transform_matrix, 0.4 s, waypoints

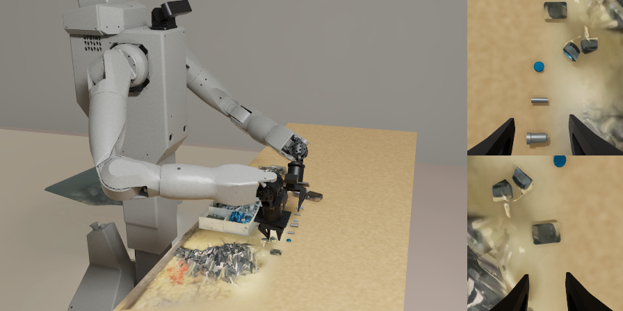R 601 -275 83, -1 32 -95, 100 -2 -1, 32. L 606 -72 92, 5 -53 -85, -100 -8 0, 47. Camera 973 -1651 874, -33 88 -34, 94 35 0
right matrix: 0.020 1.000 -0.009 0.601 0.949 -0.016 0.315 -0.275 0.315 -0.015 -0.949 0.083; gripper: 0.032
left matrix: 0.070 -0.996 0.047 0.606 -0.843 -0.084 -0.532 -0.072 0.534 -0.002 -0.846 0.092; gripper: 0.047

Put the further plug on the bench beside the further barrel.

right matrix: 0.020 1.000 -0.010 0.601 0.949 -0.016 0.315 -0.275 0.315 -0.016 -0.949 0.082; gripper: 0.033
left matrix: 0.077 -0.996 0.043 0.597 -0.842 -0.088 -0.532 -0.033 0.533 0.005 -0.846 0.127
